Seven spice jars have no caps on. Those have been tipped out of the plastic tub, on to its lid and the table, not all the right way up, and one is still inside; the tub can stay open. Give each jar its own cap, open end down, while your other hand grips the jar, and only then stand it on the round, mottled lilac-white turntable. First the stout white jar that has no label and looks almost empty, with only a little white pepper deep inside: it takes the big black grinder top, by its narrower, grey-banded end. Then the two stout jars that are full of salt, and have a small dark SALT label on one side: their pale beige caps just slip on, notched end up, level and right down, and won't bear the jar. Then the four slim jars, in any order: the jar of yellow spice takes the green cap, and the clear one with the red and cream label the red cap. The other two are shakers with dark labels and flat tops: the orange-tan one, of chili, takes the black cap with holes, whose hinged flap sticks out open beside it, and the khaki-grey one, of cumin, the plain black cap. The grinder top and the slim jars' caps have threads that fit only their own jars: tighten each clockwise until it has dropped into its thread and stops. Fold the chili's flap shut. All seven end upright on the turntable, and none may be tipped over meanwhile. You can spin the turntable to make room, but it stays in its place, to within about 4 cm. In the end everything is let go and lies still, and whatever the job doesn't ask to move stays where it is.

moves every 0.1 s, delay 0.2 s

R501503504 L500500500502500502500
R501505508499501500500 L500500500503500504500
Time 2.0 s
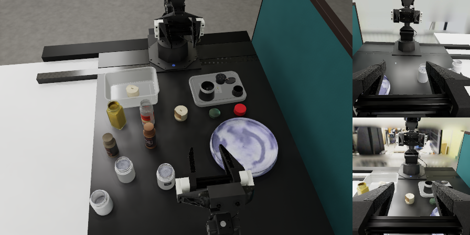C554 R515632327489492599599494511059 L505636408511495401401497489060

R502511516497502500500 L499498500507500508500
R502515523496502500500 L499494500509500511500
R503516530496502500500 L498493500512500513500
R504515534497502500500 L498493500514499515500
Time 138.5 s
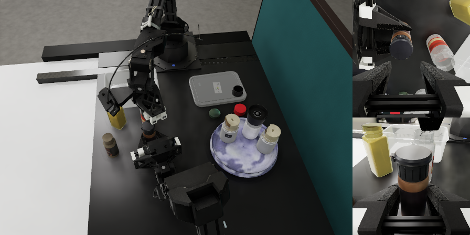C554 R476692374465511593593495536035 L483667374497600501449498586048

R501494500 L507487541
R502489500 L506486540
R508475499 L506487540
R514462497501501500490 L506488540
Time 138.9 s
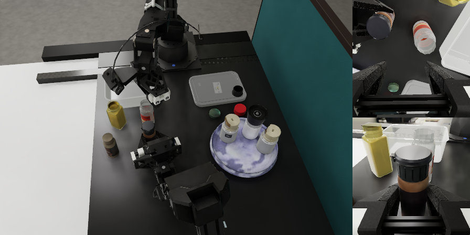C554 R476692374465512593593495536035 L485662386496600499449499586058

R512465497 L504494528
R517469496502503501490 L504494528
R523472493501504501490 L505492533503499500500
R533474492501506501490 L504493530
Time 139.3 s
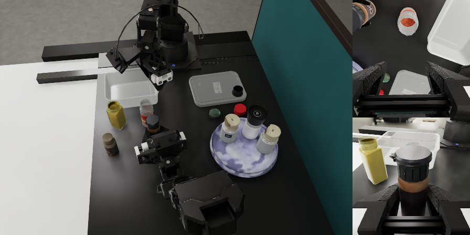C554 R480684374466513593594494534035 L487657397496600498449500586058

R539479492501507501490 L503497522
R541486491501507501490 L502502515503500500500
R540491491501506501490 L502503511
R540493490501506501490 L502503511503499500500
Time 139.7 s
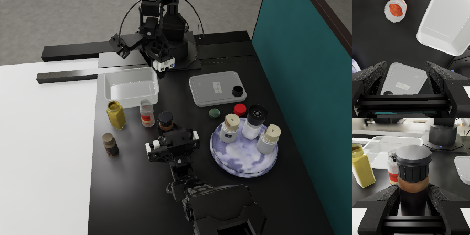C554 R492677372473513596596494528035 L488653406496600498449500586058

R540492491502507501490 L502503511503499500500
R540493491502507501490 L502503511503499500500
R540494490502507501490 L502503510503499500500
R540495490501507501490 L502503510503499500500
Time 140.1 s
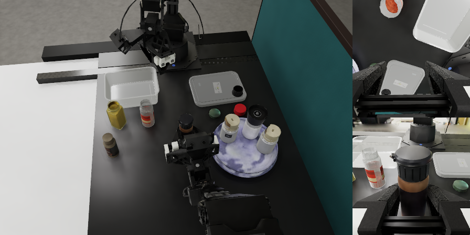C554 R507677369482513597598494519035 L488652408496600498449500586058

R539494491502507501490 L502503510503499500500
R539494491502508500490 L501504510503499500500
R539494490501508500490 L501504510503499500500
R539494491501508501490 L501505507503500500500
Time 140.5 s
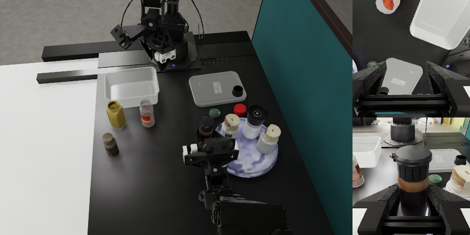C554 R522676366491512599599494510035 L489650411496600498449500586058

R540495491501508501490 L500506505503500500500
R540497490501508501490 L500507503503499500500
R540496490501508500490 L500507503503499500500
R537496493501508500490 L500508503504499500500
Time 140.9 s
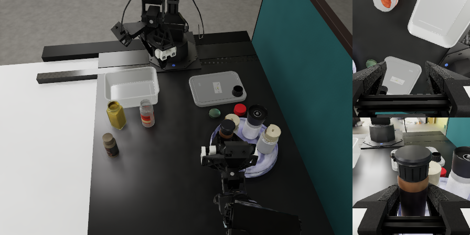C554 R537676363502512599600495499035 L489650413496600498449500586058

R535497496501507500490 L500507502503500500500
R527500505501505500490 L500506501
R521504514502504500490 L501505501
R511508518 L500504500
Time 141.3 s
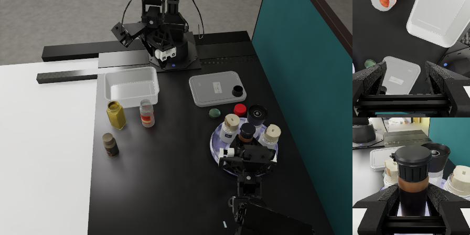C554 R551676361511512599599494489035 L489650413496600499449499586058

R504510519
R501509513
R498507508
R496505505
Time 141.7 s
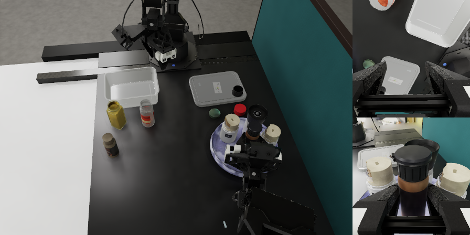C554 R556681365515512598599495486035 L489651413496600500449498586058

R496504504
R495504504
R495503504
R496503504
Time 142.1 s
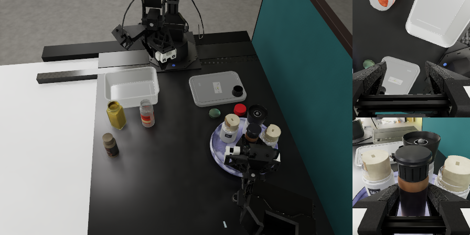C554 R557684366515512598599495486035 L489651413496600500449498586058

R496503504
R496503504
R495504504
R496501504
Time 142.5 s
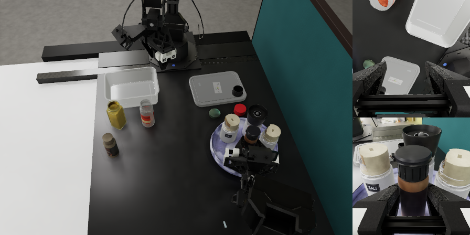C554 R557687366515512598599495486035 L489651413496600500449498586058

R496503502
R496506502
R495506502
R496506501
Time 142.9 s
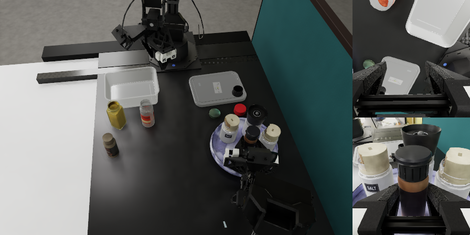C554 R557687366515510598599495486035 L489651413496600500449498586058

R496506500
R496506500
R496506500
R496506500
